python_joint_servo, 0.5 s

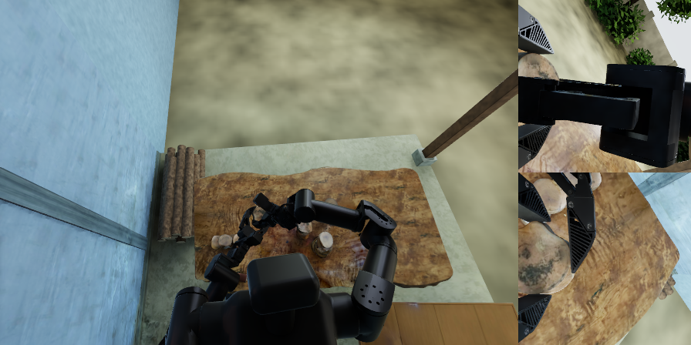R joints -61 -37 77 -113 -95 55 -39, 397 21 189, 32 39 -86, 77 -64 0, 82. L joints 20 20 -27 -122 -23 17 -7, 403 9 198, 81 -49 -31, -58 -69 -42, 80. Camera 68 45 1310, 44 -3 -90, -6 -100 0
right.servo_j([-1.068, -0.644, 1.338, -1.970, -1.656, 0.959, -0.677])
right.gripper.move(0.082)
left.servo_j([0.344, 0.350, -0.473, -2.134, -0.398, 0.290, -0.121])
left.gripper.move(0.080)

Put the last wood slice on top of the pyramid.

right.servo_j([-1.072, -0.636, 1.337, -1.965, -1.665, 0.964, -0.684])
right.gripper.move(0.095)
left.servo_j([0.345, 0.354, -0.475, -2.131, -0.394, 0.288, -0.117])
left.gripper.move(0.063)
